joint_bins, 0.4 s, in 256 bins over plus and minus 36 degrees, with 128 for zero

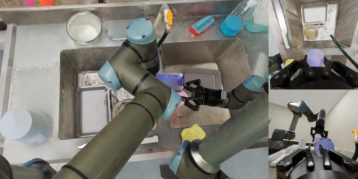R joints 41 -53 121 -46 -42 -24, 384 -181 423, 17 95 25, 97 -21 14, 37. L joints 46 -81 110 -125 -103 48, 432 -72 452, -8 -23 -97, 100 -5 -7, 63. Camera 163 59 1175, 31 -7 -95, -10 -99 4

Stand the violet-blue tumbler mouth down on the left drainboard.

121 123 125 132 122 132 106 128 124 123 137 128 128 67
